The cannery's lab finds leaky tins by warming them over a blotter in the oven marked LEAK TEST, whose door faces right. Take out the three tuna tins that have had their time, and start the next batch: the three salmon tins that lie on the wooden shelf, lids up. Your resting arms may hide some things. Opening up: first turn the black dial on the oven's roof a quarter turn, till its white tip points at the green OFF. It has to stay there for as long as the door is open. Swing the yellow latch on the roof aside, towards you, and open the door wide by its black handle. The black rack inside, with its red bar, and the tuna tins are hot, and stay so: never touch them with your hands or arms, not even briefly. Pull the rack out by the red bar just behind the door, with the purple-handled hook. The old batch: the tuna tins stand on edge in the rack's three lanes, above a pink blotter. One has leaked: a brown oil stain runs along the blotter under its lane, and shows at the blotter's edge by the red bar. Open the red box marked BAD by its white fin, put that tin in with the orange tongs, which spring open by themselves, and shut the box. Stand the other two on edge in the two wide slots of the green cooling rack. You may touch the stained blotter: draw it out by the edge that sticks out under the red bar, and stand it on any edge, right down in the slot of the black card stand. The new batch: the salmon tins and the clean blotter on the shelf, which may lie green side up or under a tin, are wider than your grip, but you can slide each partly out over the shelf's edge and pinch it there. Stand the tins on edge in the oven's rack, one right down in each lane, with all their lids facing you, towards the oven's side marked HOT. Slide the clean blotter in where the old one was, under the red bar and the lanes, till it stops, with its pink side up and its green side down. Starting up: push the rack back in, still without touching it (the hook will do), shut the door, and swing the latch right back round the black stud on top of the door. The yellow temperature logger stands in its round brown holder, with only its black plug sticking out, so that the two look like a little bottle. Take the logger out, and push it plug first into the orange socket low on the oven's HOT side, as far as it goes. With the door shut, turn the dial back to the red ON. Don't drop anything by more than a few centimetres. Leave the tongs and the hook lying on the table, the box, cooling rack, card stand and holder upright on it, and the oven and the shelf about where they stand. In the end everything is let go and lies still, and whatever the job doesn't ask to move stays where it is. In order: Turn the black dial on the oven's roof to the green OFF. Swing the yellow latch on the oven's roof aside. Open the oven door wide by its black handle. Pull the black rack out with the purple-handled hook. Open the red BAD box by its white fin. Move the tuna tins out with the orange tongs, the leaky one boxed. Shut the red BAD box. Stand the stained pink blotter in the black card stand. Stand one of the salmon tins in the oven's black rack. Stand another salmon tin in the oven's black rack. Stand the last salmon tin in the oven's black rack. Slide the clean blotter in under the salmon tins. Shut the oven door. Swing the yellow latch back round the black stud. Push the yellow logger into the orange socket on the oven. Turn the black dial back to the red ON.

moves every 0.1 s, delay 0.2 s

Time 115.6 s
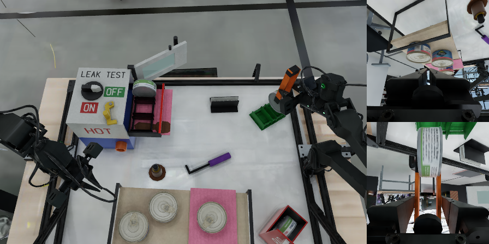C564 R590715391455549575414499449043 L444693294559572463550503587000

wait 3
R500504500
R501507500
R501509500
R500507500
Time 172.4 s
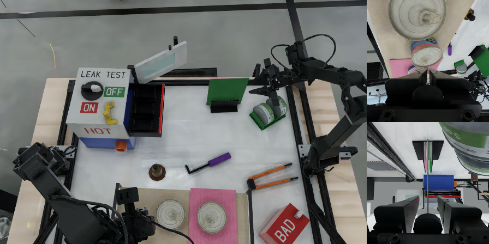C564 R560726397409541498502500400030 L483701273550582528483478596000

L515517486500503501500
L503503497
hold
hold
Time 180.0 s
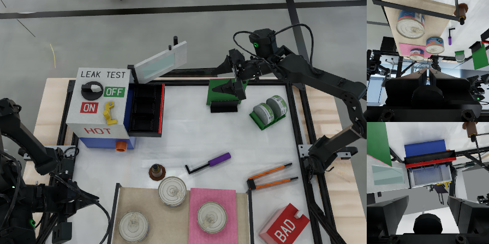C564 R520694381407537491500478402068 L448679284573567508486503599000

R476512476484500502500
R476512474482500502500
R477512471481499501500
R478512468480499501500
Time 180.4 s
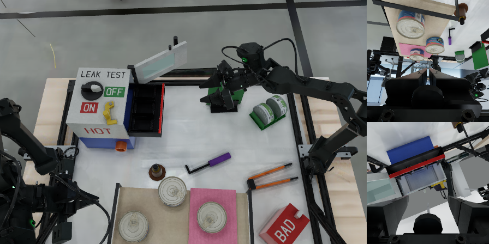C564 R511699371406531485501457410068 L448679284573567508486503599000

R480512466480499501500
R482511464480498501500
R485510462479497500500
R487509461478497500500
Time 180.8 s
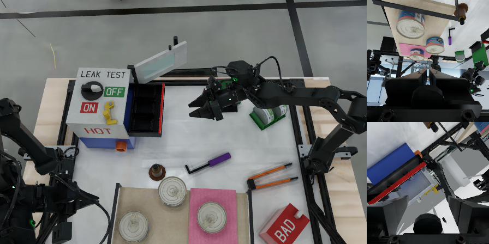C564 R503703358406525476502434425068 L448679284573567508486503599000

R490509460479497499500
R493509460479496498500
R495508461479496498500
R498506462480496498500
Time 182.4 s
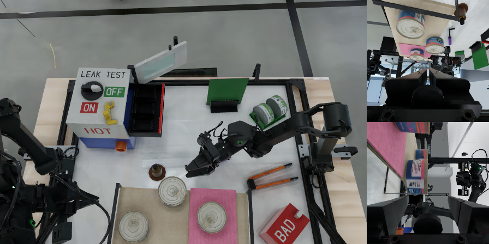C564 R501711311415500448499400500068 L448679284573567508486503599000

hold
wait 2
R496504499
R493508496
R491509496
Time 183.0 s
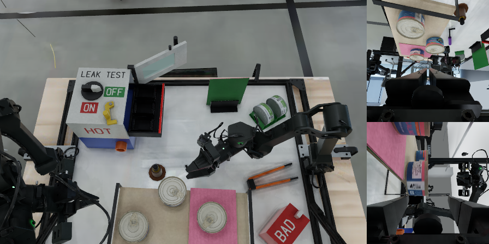C564 R501711311415501448499400500068 L448679284573567508486503599000

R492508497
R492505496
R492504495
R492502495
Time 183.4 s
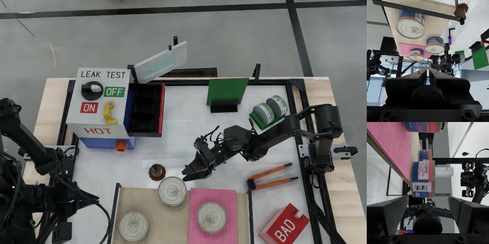C564 R498715309415501448499400500068 L448679284573567508486503599000

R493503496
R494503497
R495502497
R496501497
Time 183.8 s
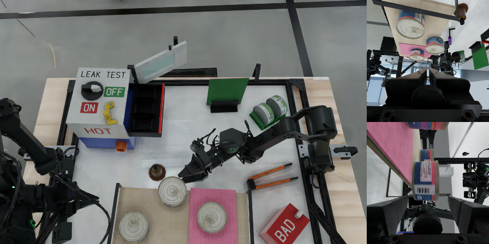C564 R495716307415501448499400500068 L448679284573567508486503599000

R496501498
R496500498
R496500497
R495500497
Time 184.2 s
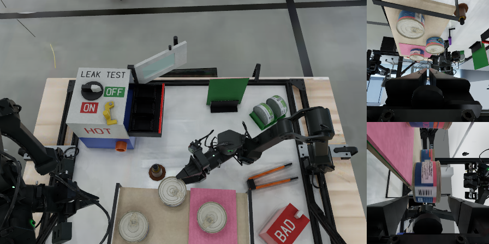C564 R494716307415501448499400500068 L448679284573567508486503599000

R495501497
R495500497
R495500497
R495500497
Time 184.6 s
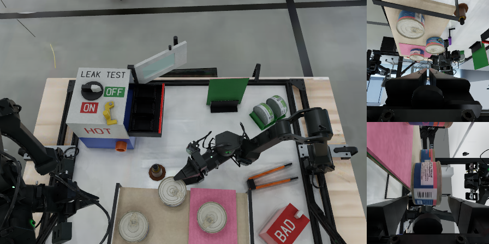C564 R492716305415501448499400500068 L448679284573567508486503599000

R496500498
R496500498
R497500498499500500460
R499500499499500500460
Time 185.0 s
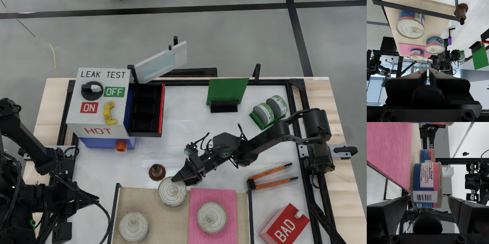C564 R491716304415501448499400500068 L448679284573567508486503599000

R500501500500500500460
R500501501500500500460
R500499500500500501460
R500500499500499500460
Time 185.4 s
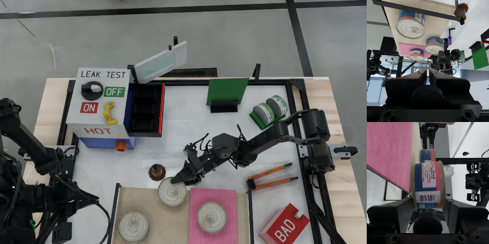C564 R490716304415501448499400501042 L448679284573567508486503599000

hold
hold
hold
hold
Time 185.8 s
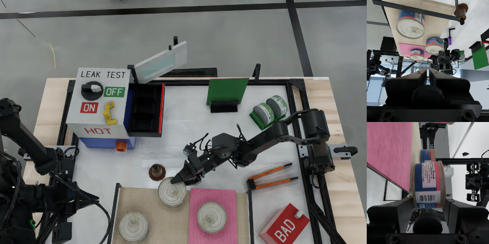C564 R490716304415501447499400501042 L448679284573567508486503599000

R498481506502501501490
R498463512505502501490
R494460525511504502490
R492469533515505503490
R491474538517506504490
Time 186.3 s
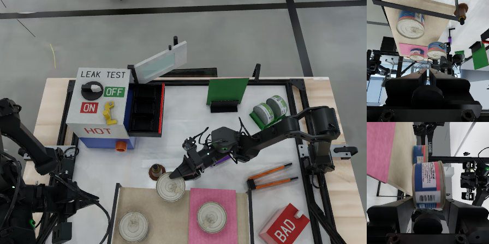C564 R489706309414504449500400494042 L448679284573567508486503599000

R491473537517506504490
R490472537517506504490
R490473537517506504490
R491473537517505504490
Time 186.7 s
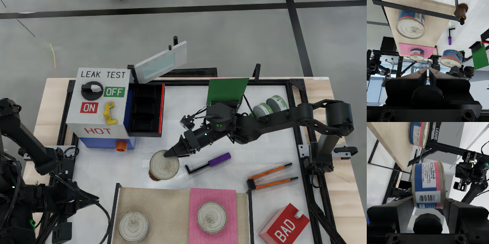C564 R485696324410511458503405470042 L448679284573567508486503599000

R491473537516505503490
R495483522510503502490
R499493507503501501490
hold
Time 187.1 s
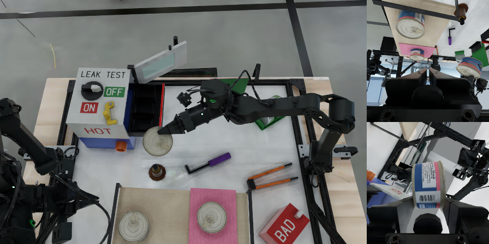C564 R481686338407515466504413450042 L448679284573567508486503599000

hold
hold
hold
hold
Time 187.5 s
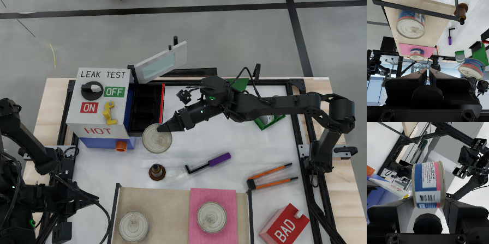C564 R481686337407515466504413451042 L448679284573567508486503599000

hold
R499500502501501500490
R496501507504501500490
R491502514508502501490
R487503522513503501490
R485504528516504501490
R484505534519505501490
R484507537521505500490
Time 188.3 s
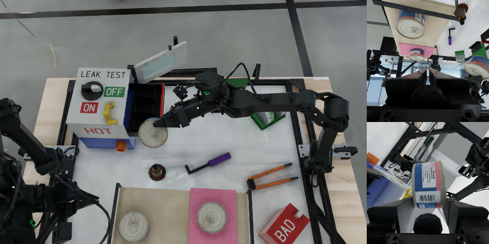C564 R477688345406519471504422438042 L448679284573567508486503599000

R485509541523504499490
R486509544524503498490
R487511545524503497490
R489511545524503497490
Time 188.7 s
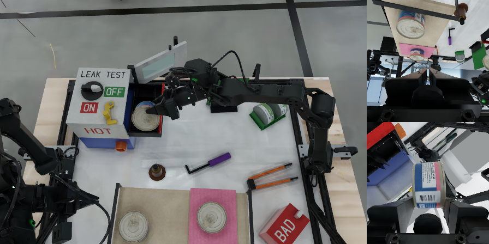C564 R471692361405527482500444417042 L448679284573567508486503599000

R492512543523502497490
R495511541522501496490
R497510538520500496490
R498510533517500496490
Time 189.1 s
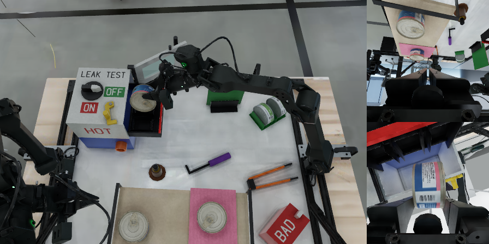C564 R467697378407535494496473404042 L448679284573567508486503599000

R500509527513500496490
R500506519510500497490
R500502511506500498490
R500500504503500499490
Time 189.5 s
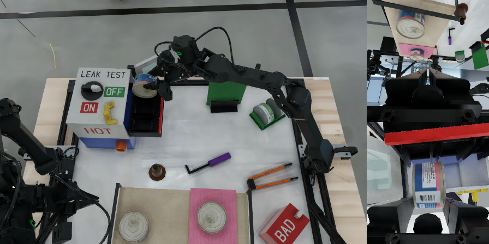C564 R467701390409541500496492400042 L448679284573567508486503599000

hold
hold
hold
hold
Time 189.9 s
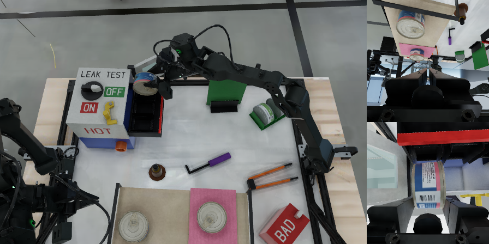C564 R467701391409542501496495400042 L448679284573567508486503599000

R499502500
R499504500
R499505500
R498505499
R498505499
R498504500
R499505500
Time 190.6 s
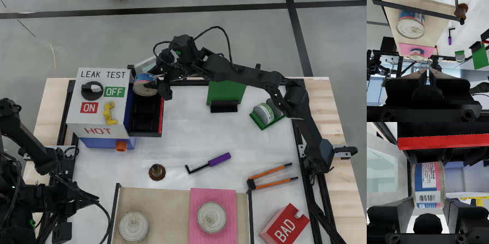C564 R467703391409542501496495400042 L448679284573567508486503599000

R499505500
R499504500
R499504500
R499505499
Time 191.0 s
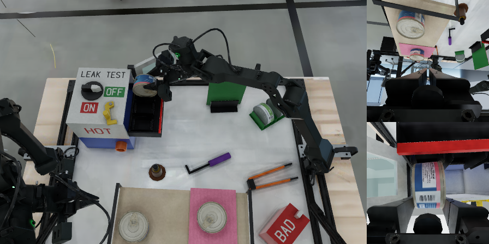C564 R466705391409542501496495400042 L448679284573567508486503599000

R498506499
R498505500
R499505501
R499504500
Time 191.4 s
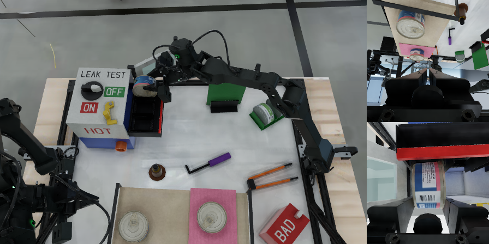C564 R466707391409542501496495400042 L448679284573567508486503599000

R499505500
R499505500
R499504500
R499503500
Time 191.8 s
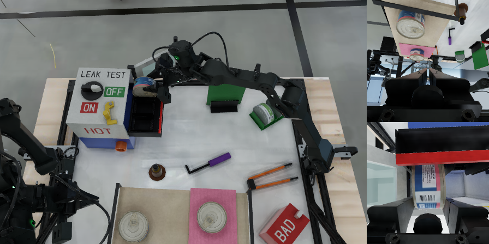C564 R466709391409542501496495400042 L448679284573567508486503599000

hold
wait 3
R500501499500500500514
R500500500500500500511
R500501500500500500509
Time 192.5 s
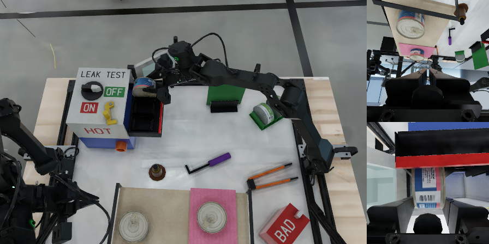C564 R465709391409542501496495400042 L448679284573567508486503599000

hold
hold
hold
R514485500
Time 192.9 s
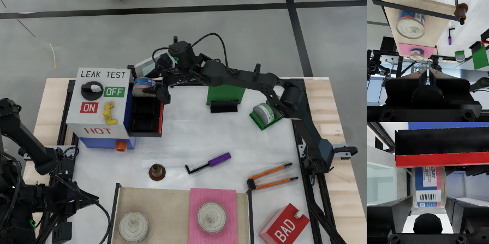C564 R465709391409541502496496400052 L448679284573567508486503599000

R528468500
R521475500
R508491500
R500503498
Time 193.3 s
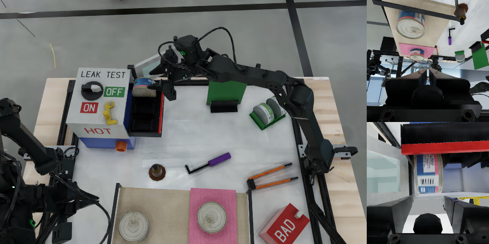C564 R472699391409540502496496400052 L448679284573568508486503599000

hold
hold
hold
L504489493
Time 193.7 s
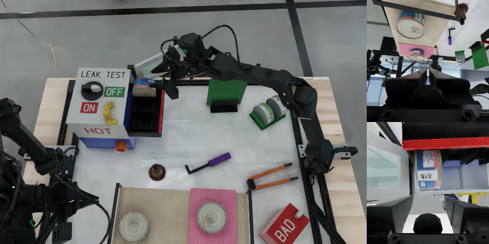C564 R472700391409541501496495400052 L448679284573568508486503599000

L509479487500500499500
L506484491
L502495497
hold
hold
